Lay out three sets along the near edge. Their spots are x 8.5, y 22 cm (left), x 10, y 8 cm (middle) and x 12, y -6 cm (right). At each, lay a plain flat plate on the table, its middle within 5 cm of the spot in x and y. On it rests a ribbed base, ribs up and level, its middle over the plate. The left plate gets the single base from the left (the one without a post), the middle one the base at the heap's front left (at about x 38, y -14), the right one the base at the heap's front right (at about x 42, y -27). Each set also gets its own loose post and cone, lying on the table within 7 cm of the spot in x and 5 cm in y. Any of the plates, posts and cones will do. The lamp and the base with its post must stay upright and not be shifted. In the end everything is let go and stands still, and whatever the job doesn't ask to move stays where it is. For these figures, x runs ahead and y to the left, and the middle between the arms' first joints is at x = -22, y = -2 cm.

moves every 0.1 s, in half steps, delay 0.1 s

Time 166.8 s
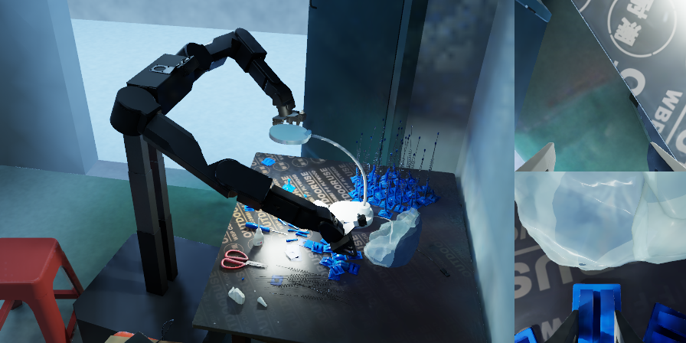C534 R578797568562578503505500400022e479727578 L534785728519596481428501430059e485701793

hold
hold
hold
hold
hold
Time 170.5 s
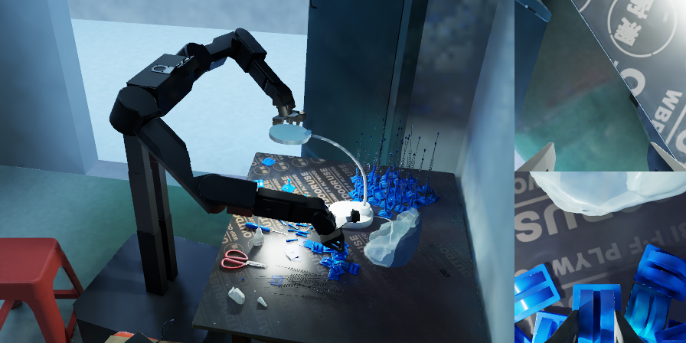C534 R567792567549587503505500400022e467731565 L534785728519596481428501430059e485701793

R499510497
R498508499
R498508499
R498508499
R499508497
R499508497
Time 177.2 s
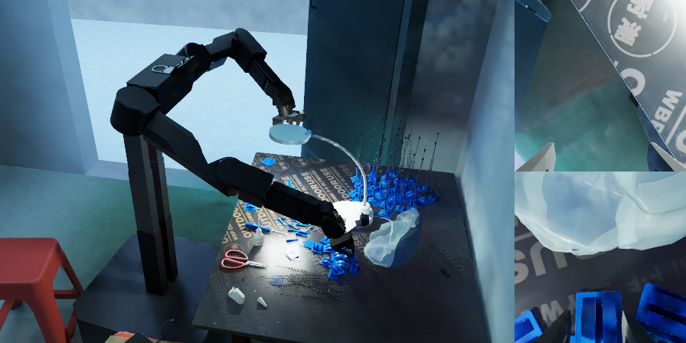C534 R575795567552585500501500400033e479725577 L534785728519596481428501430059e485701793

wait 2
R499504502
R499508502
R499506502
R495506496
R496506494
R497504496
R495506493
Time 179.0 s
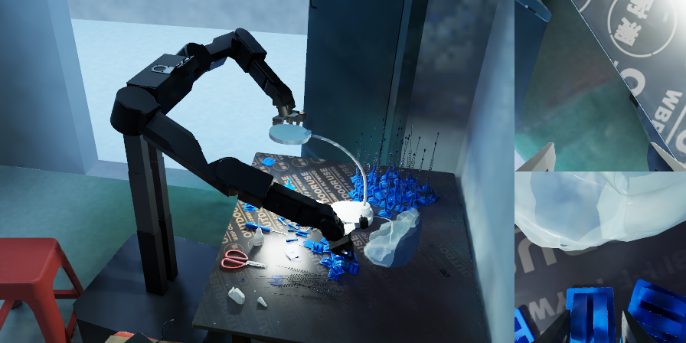C534 R574796564552585500500500400033e479725578 L534785728519596481428501430059e485701793

R504500511
R505498512
R504500511
R500502504
hold
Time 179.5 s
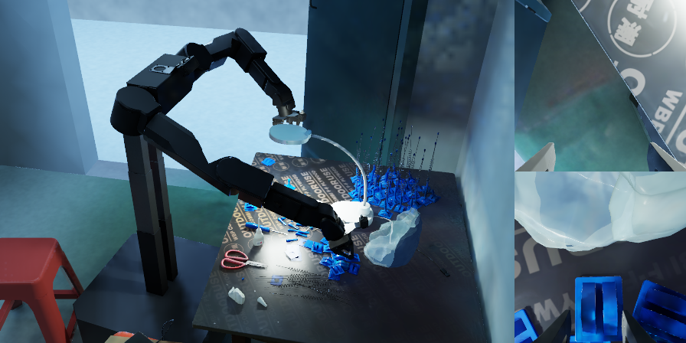C534 R575796566552585500501500400033e480725579 L534785728519596481428501430059e485701793

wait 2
R506500496501498494500
R512500495502496487500
R500508491
R500498491e500498500
R504494497
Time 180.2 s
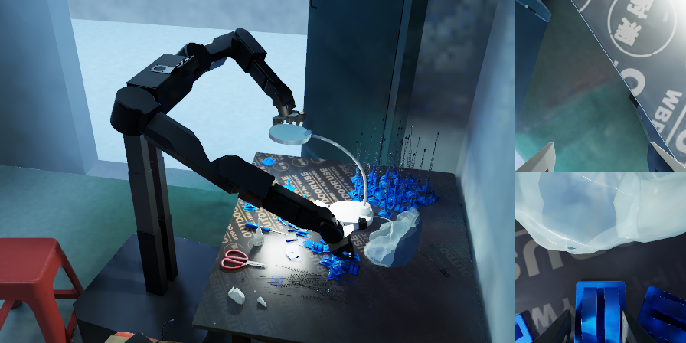C534 R575798565555584500504497400033e481724580 L534785728519596481428501430059e485701793

R506492505506504496500
R505492507
R506490510e501496498
Re504494502
R484514470482494509500
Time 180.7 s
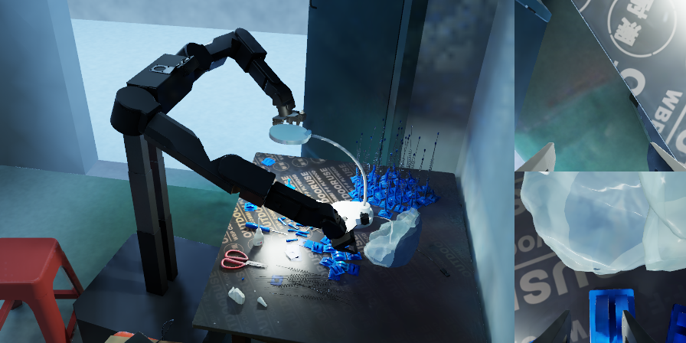C534 R578796570557582504506501400033e481724580 L534785728519596481428501430059e485701793

R490506475
R492508476498510504500e493510492
R505500512e489512490
R520486537519502489500
R508498524504496497500
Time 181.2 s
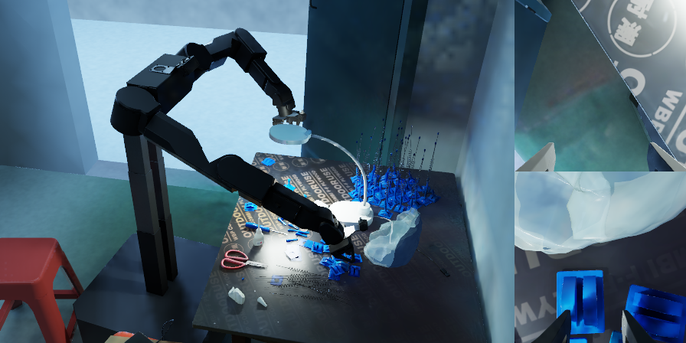C534 R576796563556583499501498400033e480724579 L534785728519596481428501430059e485701793

R502504514e504496506
R494508499e505494504
R491510487488496505500
R497502496495496502500
R495500482e494504490
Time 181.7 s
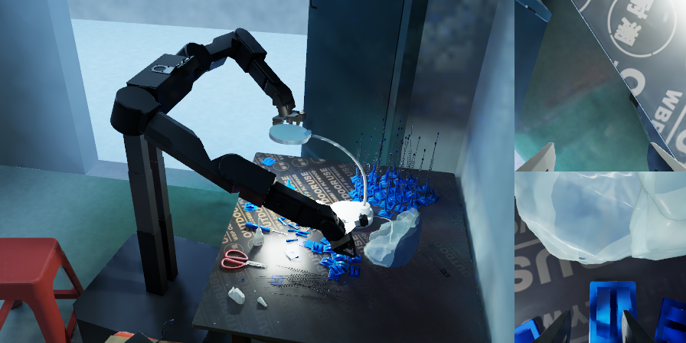C534 R576797566556583501503499400033e481723580 L534785728519596481428501430059e485701793

R501496498e493506492
R507490508511504496500
R497504501492494503500
R494506486e495504496
hold
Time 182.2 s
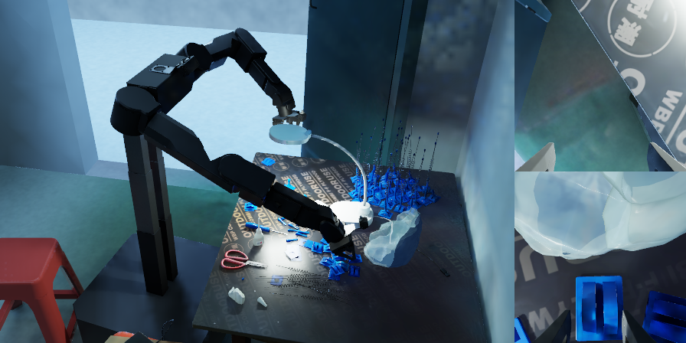C534 R576797565556583499503497400033e481724580 L534785728519596481428501430059e485701793

R505494512506500496500
R504496506
hold
R495504491
R497502492
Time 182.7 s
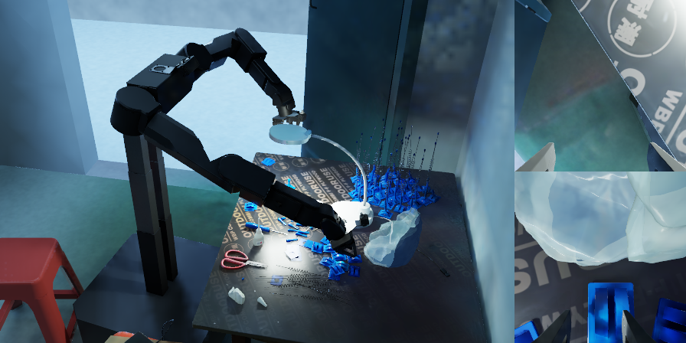C534 R577796567557582502504500400033e481724580 L534785728519596481428501430059e485701793

R496500494499500502505
R496496494499502502505
R502488496
R502486501
R504486506
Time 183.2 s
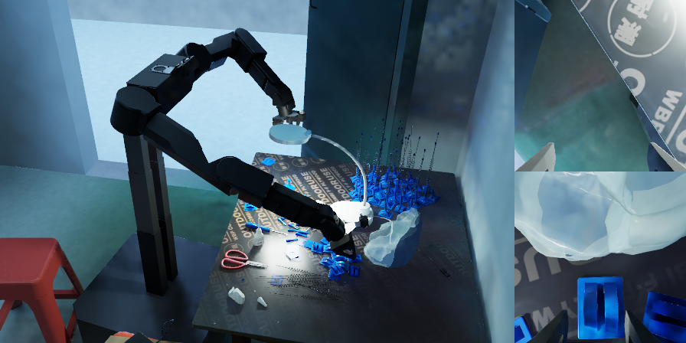C534 R576795565556583500502499400037e479725577 L534785728519596481428501430059e485701793

R504486511
R504490506500502496500
R503494504500506491500
R502498505501506489500
R503498508503506490500
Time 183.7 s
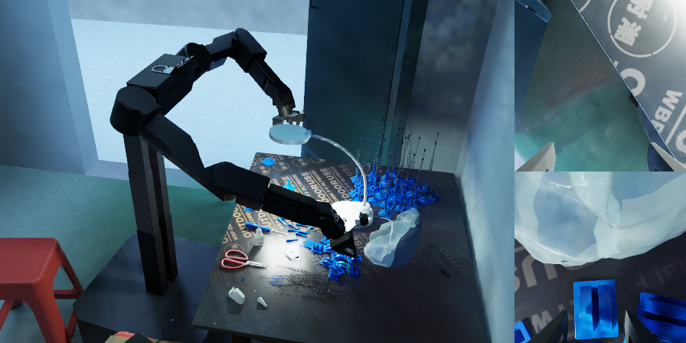C534 R576794564559581497497498400037e475728574 L534785728519596481428501430059e485701793

R505494509501508489500
R505492507500510487500
R503498508502508487500
R502500505501508489500
R502498505501504494500
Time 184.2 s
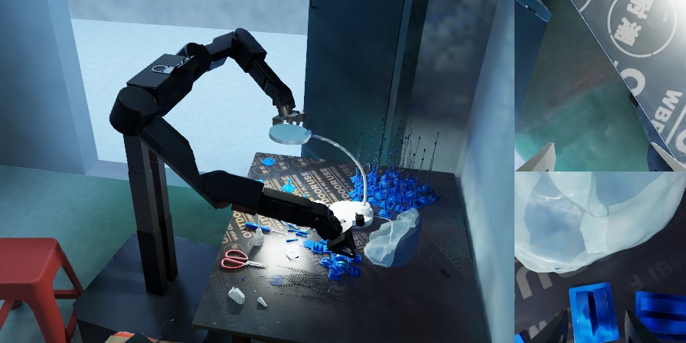C534 R577794564566575490485500401037e472733572 L534785728519596481428501430059e485701793

R503494508
R502494501
R502496501
hold
R502496501
R502496501
hold
R502502501
R503508499
R501514498
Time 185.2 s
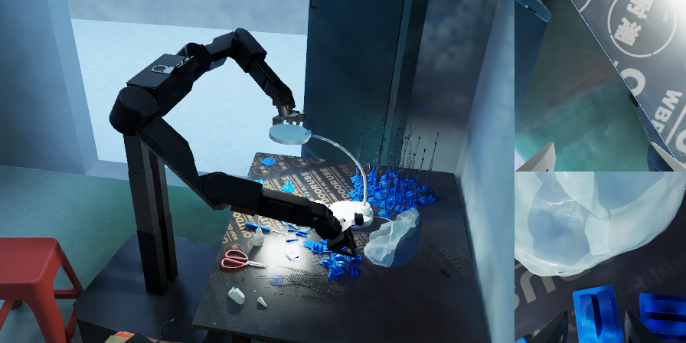C534 R578793565568573491487500401037e471735572 L534785728519596481428501430059e485701793

R500520500
R501518503
R502516505
R504514515
R507512521
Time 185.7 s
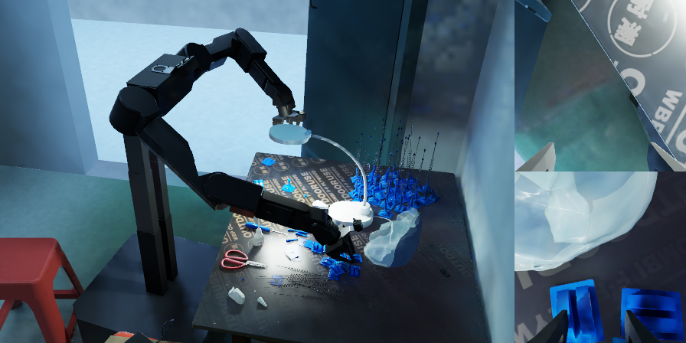C534 R576796561567574489484500401037e471735572 L534785728519596481428501430059e485701793

R507508521
R504508520
R504508520
R504506520
R505504518
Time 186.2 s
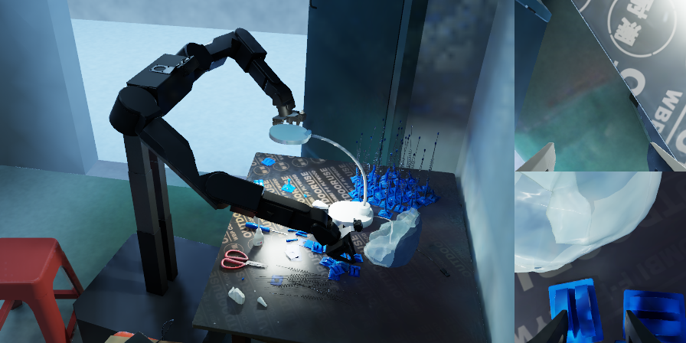C534 R577796562567573490485500401037e472734573 L534785728519596481428501430059e485701793

R505504518
R502504510
hold
hold
hold
